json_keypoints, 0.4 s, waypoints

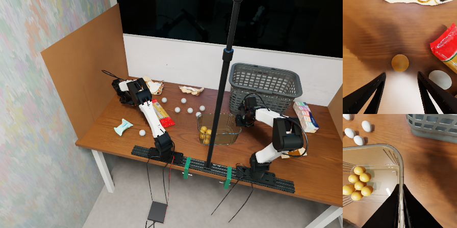R 282 -136 122, 47 25 -85, 27 -95 -13, 7. L 382 608 53, 51 -5 -86, -6 -100 3, 60. Camera -691 41 1022, 71 18 -68, 25 -97 0
{"right": {"points": [225.7, -166.0, 223.5, 278.5, -122.9, 123.8, 285.9, -148.7, 120.2]}, "left": {"points": [320.4, 614.0, 155.6, 379.5, 567.6, 53.9, 384.0, 647.5, 51.5]}}

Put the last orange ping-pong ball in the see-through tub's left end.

{"right": {"points": [225.0, -166.6, 221.7, 277.1, -127.7, 120.4, 282.6, -146.8, 117.8]}, "left": {"points": [342.2, 618.4, 129.8, 402.1, 573.5, 27.9, 406.4, 653.2, 26.6]}}
